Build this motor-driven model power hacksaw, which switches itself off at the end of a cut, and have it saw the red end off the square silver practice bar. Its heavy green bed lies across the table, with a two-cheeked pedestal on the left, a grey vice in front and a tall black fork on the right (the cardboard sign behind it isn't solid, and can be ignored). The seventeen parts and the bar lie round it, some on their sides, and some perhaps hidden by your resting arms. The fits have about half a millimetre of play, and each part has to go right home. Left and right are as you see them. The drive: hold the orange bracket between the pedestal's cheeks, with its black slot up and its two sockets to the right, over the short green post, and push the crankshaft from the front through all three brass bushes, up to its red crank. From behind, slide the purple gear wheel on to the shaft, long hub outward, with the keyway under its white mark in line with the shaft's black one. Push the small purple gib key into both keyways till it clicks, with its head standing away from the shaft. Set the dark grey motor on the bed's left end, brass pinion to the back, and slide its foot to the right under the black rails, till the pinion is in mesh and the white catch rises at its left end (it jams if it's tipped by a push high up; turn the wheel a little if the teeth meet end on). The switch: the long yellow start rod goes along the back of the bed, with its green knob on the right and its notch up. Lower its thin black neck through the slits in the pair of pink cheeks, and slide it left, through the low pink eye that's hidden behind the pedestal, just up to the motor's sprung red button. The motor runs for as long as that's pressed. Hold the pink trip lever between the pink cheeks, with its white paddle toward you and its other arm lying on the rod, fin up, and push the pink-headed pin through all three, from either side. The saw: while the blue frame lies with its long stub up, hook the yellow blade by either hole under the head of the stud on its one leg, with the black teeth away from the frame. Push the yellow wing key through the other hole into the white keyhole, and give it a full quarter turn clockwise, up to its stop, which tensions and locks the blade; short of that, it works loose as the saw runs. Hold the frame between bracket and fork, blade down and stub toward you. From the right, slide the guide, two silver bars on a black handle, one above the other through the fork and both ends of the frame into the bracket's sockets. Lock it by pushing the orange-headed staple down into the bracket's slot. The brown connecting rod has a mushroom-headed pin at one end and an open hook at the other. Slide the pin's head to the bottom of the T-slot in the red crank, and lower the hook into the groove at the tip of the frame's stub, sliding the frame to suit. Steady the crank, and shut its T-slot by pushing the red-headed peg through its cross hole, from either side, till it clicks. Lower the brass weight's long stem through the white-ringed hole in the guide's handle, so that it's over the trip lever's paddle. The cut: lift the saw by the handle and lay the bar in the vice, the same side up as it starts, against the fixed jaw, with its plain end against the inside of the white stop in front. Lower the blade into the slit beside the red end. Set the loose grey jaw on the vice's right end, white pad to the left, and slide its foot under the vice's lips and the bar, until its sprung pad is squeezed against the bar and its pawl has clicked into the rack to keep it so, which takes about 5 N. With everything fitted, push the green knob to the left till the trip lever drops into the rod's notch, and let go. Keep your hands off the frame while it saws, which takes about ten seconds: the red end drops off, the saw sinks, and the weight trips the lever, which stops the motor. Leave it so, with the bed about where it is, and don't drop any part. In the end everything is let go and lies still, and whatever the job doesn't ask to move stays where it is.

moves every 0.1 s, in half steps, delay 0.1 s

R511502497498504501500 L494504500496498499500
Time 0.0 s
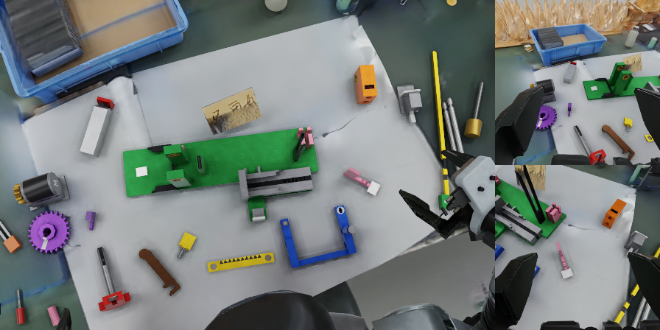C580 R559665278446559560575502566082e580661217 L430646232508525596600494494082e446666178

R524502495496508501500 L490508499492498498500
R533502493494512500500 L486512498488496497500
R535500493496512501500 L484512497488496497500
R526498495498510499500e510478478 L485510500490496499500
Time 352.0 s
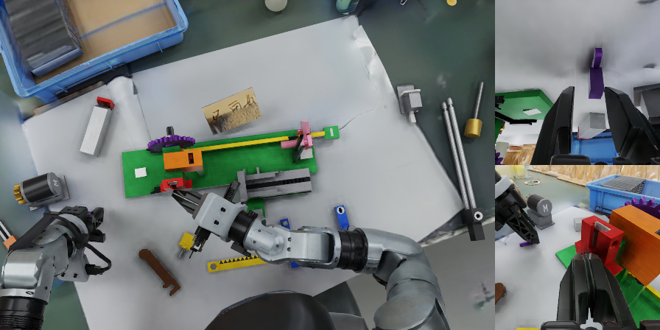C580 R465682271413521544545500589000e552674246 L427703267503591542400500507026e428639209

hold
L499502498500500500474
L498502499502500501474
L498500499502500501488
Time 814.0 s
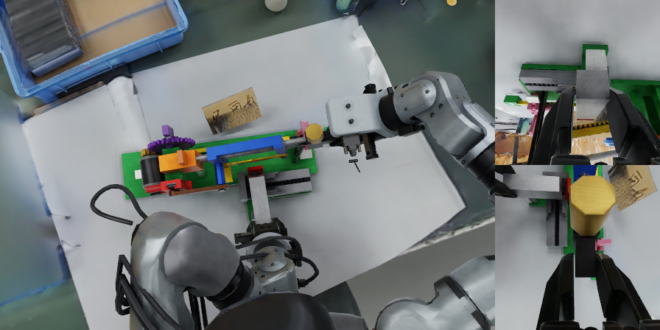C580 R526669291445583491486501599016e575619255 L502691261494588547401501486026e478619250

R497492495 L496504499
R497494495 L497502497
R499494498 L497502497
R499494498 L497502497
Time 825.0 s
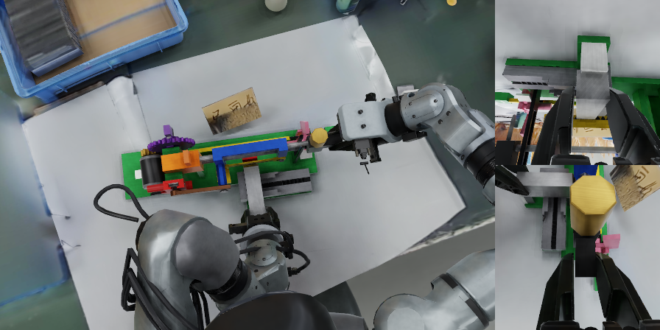C580 R528679291433573489485501599016e575625257 L500695266494584554401502486026e478622251

R497502495
R499502496
hold
L500500500500500500514
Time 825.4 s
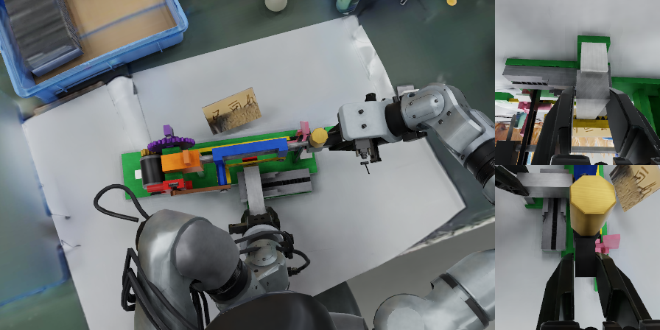C580 R528679291432573489485501599016e575625257 L500695266494584554401502486026e478622251

L500500500500500500511
L500500500500500500508
hold
hold
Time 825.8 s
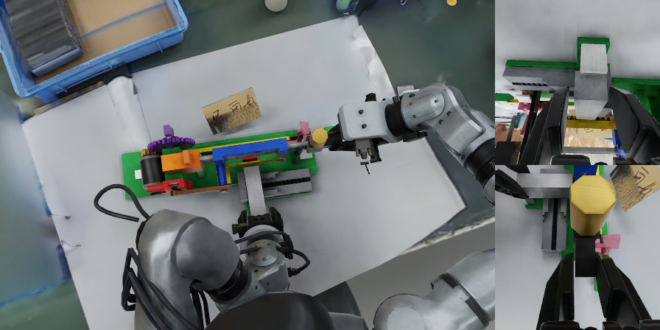C580 R528679291432573489485501599016e575625257 L500695266494584553401502486036e478622251

hold
R499502496498498499514
R498504493498498501513
R499504496498500501510
R501500504
R501500504
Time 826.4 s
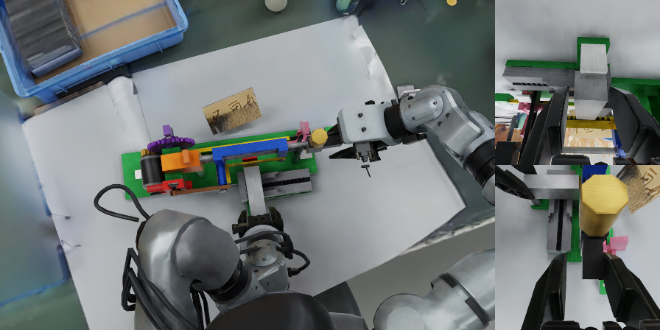C580 R527680289432572486483503598028e575625257 L500695266494584553401502486036e478622251

R500500506
R500500506
R500500506
R500498506
R500498506
R514486508502502499505 L501484490
R526472510502502499505 L502468480
R540458514 L512446481497500495500
R545452517 L520436489496500493500
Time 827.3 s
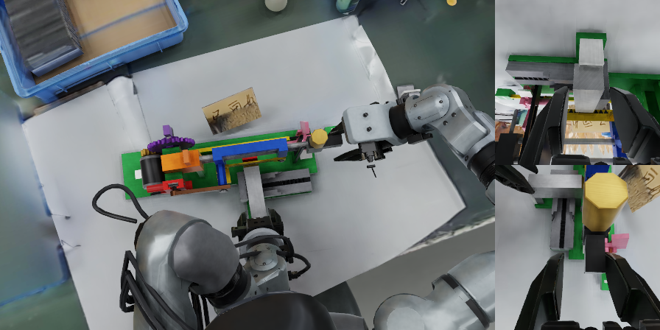C580 R530678289432572485482504598034e576625256 L500691265494584554401502485036e478620250

R540462520505512504500 L526448497491502487500
R536474521507518504500 L528466498488504484500
R532480528510524507500 L524474503488502482500
R532482528511524505500 L525472507490502483500
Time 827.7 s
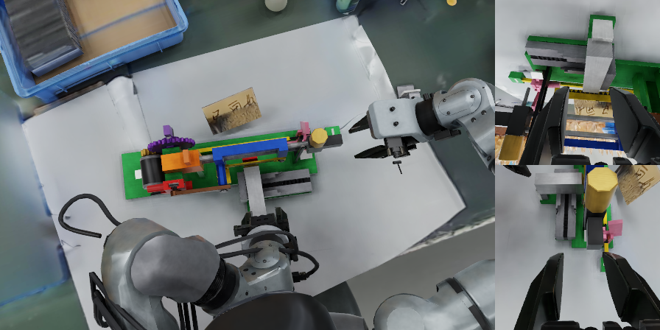C580 R537673289431571487485504599034e578623253 L502682265499586550402509484036e471613247

R526486526509522505500 L519480506493502488500
R526494526509526505500 L521480506490502483500
R528502527510532507500 L523478509490500476500
R530502525510534507500 L524476511489498474500
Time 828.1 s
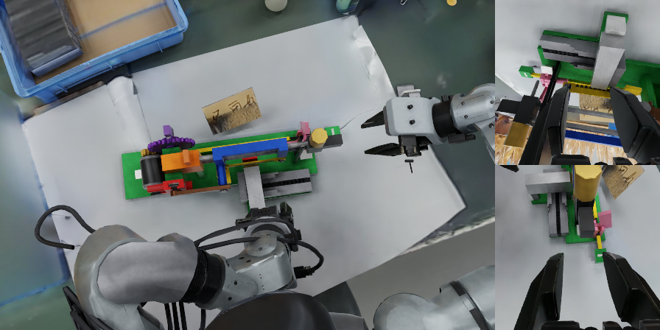C580 R541672291428569496496502600034e579622250 L504679266507589546403517482036e465612245

R528504527512534508500 L524476511489500472500
R530506527512536508500 L523474513488498469500
R528506525511532505500 L521476512489498472500
R530506525511534505500 L521476514489498472500
